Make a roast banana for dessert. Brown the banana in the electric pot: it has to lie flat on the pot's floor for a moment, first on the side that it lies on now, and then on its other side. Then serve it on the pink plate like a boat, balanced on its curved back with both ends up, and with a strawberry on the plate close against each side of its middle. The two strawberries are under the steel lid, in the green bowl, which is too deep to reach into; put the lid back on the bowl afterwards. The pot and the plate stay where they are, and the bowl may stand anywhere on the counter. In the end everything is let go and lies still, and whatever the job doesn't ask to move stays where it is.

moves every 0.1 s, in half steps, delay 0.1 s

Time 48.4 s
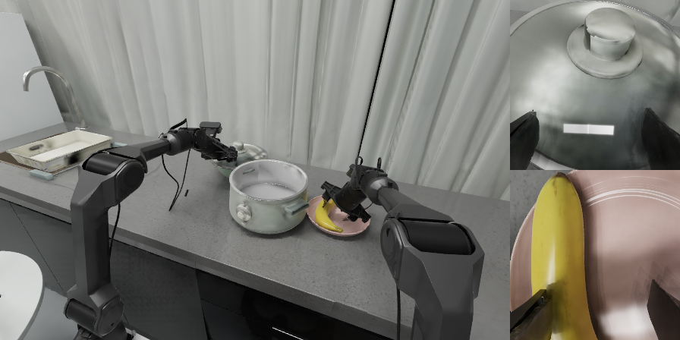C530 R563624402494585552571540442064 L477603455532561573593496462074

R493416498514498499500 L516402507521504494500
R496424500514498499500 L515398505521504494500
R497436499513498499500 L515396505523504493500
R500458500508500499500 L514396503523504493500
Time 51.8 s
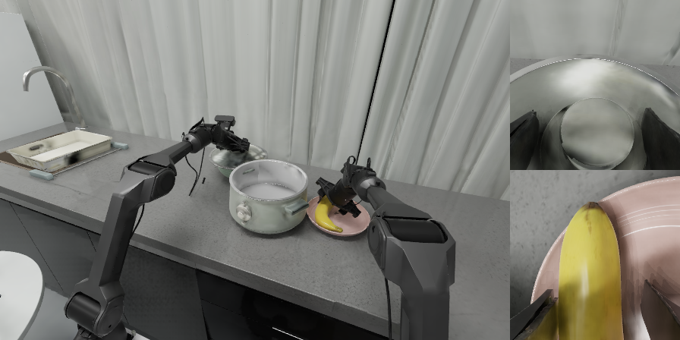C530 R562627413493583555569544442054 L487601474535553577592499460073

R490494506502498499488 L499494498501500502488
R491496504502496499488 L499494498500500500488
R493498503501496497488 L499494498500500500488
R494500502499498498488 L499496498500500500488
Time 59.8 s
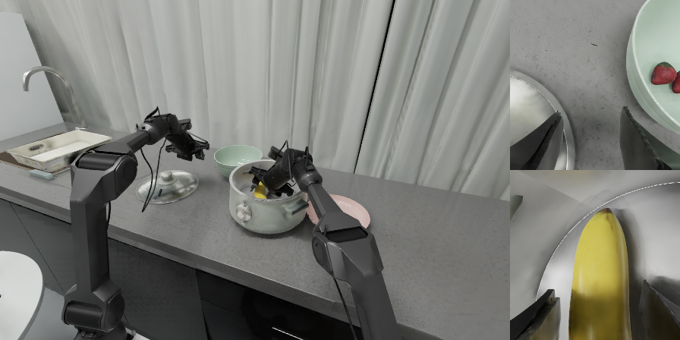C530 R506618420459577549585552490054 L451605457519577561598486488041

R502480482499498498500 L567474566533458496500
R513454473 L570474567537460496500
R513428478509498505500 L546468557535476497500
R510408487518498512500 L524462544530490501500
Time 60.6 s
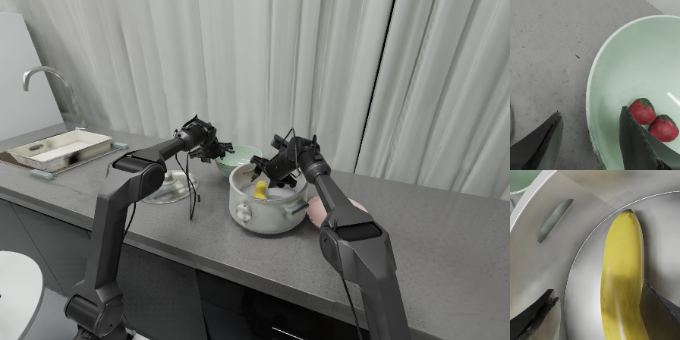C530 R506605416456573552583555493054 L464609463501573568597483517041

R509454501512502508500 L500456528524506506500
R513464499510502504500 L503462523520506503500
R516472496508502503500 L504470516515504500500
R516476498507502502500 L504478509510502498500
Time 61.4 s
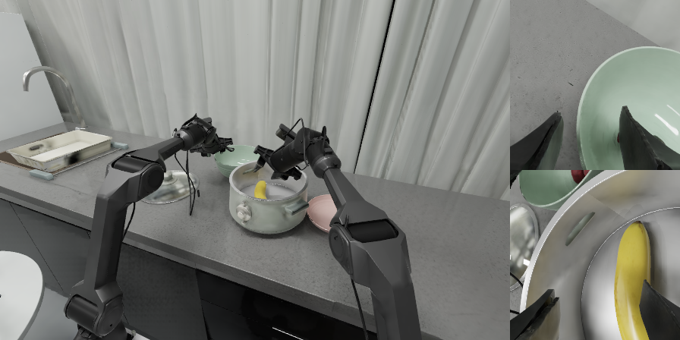C530 R509596414454569556582557497054 L465604467502566575598483512041

R515482500507502502500
R510486503505502502500
R507490506
R507494506
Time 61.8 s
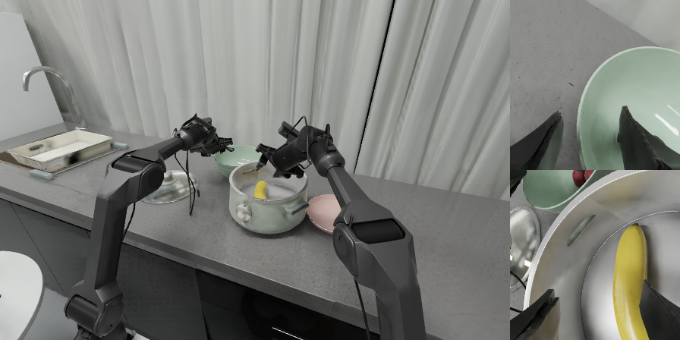C530 R510594413455568557582557497054 L465604467502566575598483512041

R505494507
R505494507
R507494506
R505496507
R504496505
hold
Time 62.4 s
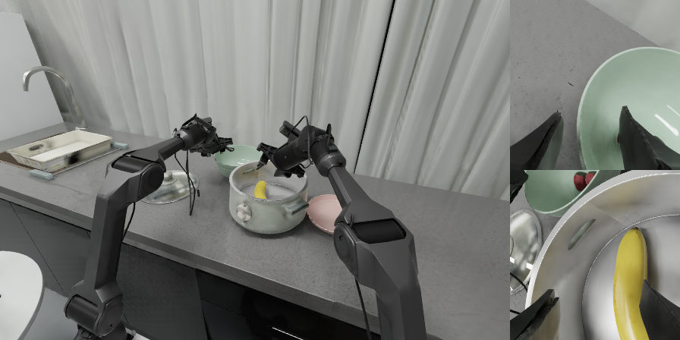C530 R511593414454567559581558497054 L465604467502566575598483512041

hold
hold
R518488480503502492500 L497516510
R538476459507504486500 L497532519
R547470451509504484500 L496542523
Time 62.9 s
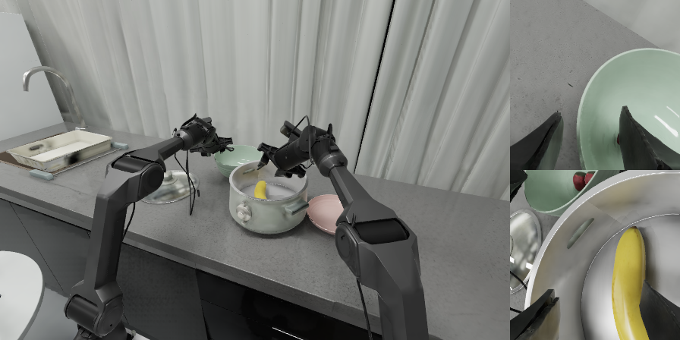C530 R512592412455567559582557497054 L464604467502565576598483512041

R557472447510506481500 L495556526
R562482445509506479500 L495562526
R559494449507506480500 L494560524
R560502450505506481500 L495546515
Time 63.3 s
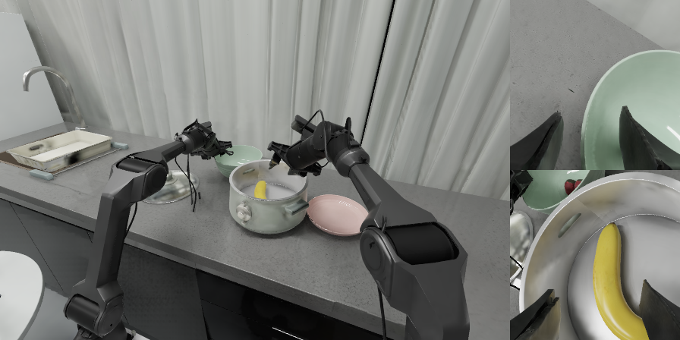C530 R520586402462567564587550499054 L463610471502564577598482512041

R560508450503508480500 L498532505
R563516452503508480500 L500520500496500501460
R563520452503508480500 L500516500496500501460
R564526451503508480500 L500518500496500501475
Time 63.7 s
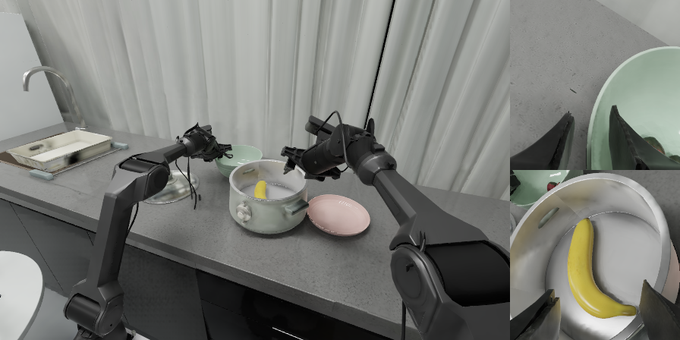C530 R530583392470567568590543497054 L463612473502564577598482512016

R566530450503510480500 L500516500496500501494
R563532453501510480500 L501516497496500501495
R563534453501510480505 L499514498496500501495
R563538453500510478505 L500514500
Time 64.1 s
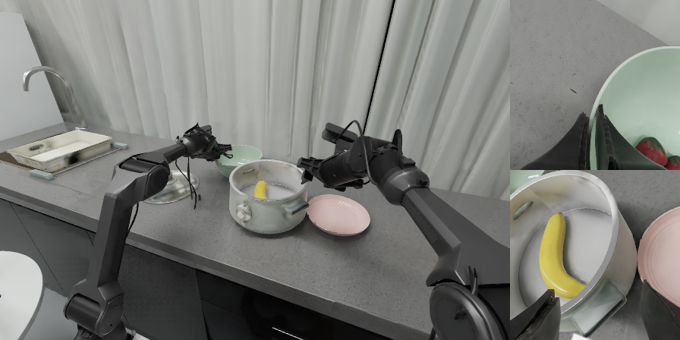C530 R539584381479566572593535495055 L463613473502564577598482512006

R562540456500510478500 L502514499
R561542459499510481500 L499490498
R561544459499510481500 L500466496
R562546456498512479500 L503442492498502501495
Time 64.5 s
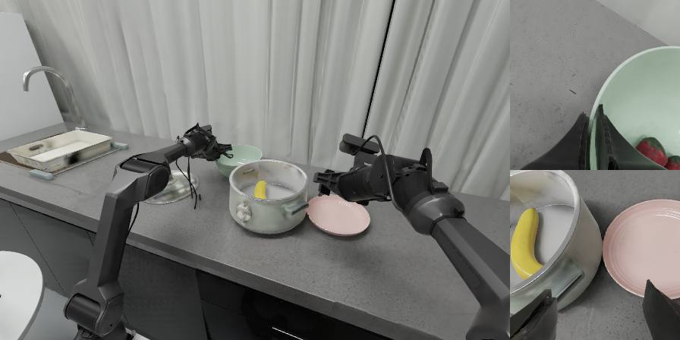C530 R549585370489565575596528491058 L463612473502565576598483513006

R562548456498512479500 L508422488502502499495
R562550456498512479500 L521402483509504496495
R560550457498512479500 L531386481516506492495
R560550455498514479500 L542378477522510489495
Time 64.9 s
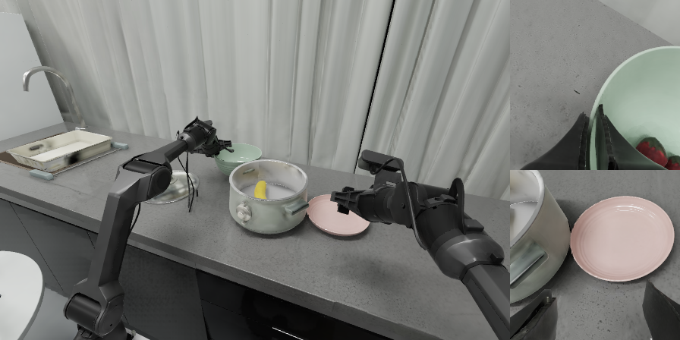C530 R557588360499562579597520485058 L463608472500568574598487512006

R560550455498514479500 L551370471523514489495
R560552455498516479500 L554366468525514488495
R560552455498516479500 L553366466525514488495
R557550454498516479500 L554370462525516488495
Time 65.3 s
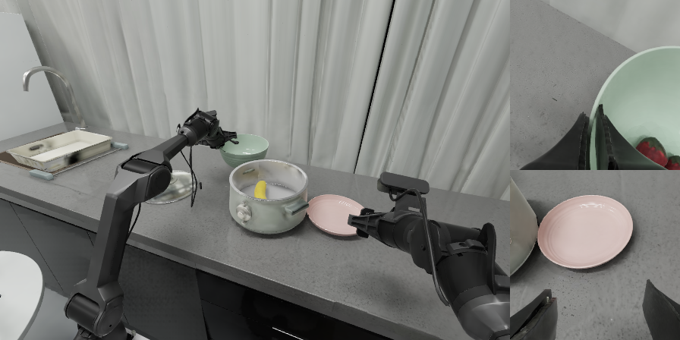C530 R565591349511557582597512478058 L470597470506563578599484505006

R554550453497516477500 L555374459523516489495
R547552449498516479500 L556376456523518489495
R540556448501516480500 L557376454525518488495
R527560448502512482500 L557378449525520488495
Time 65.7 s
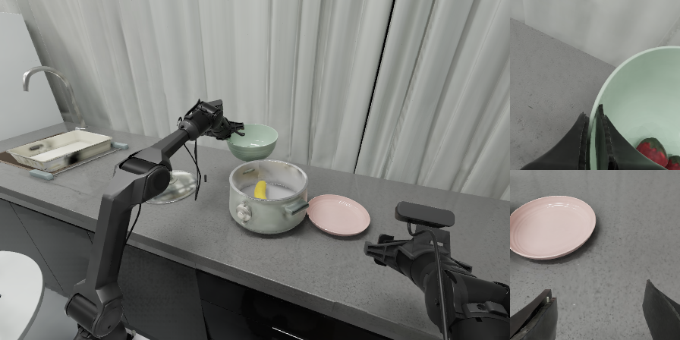C530 R572595337525549583595504470058 L478586465513558581598483496006

R516562448502508484500 L559380449525520488495
R505568453502506488500 L560382446526520490495
R498572456503502490500 L562384445526522490495
R494580464502500495500 L563390443525522492495
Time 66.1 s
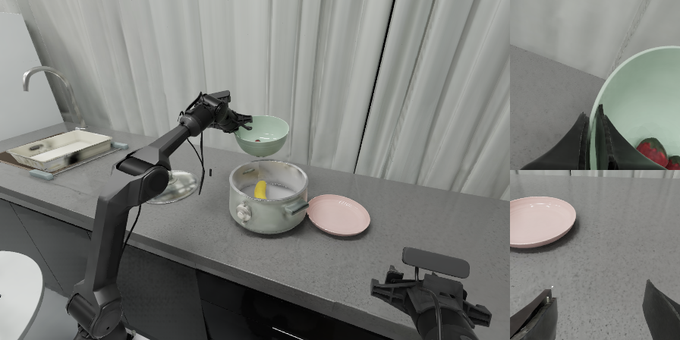C530 R572601325533538586594498465058 L487576459522552583597483485006

R494584468502500495500 L563392441525524492495
R497590475503500497500 L566398437525524492495
R498592479503500497500 L565402436526524494495
R502566493 L569406434524526495495
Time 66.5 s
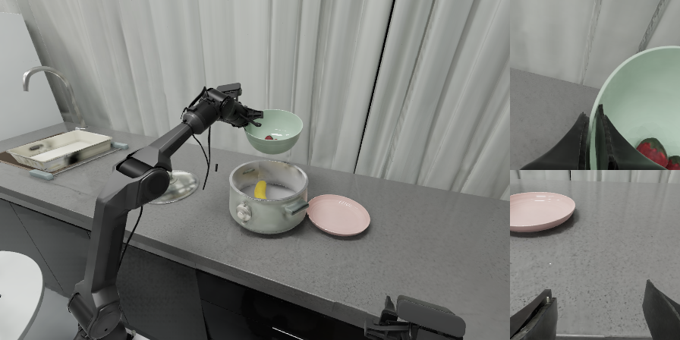C530 R570612318535528590593498464058 L498569451531547583595487472006

R505540502491500499500 L569408436526526496495
R505520507489500500500 L569414434526526496495
R505514507489500500500 L569422434525526497495
R505514507489500500500 L569426436525526499495
